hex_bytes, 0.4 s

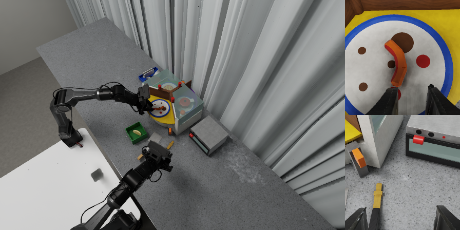R -33 858 347, 43 59 68, 84 1 -55, 49. L -118 917 635, 66 75 9, 15 -2 -99, 24. Camera 1065, 0 84 54, 100 0 0

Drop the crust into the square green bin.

80080080080080080080A8397CA83B84F7FF769C3B
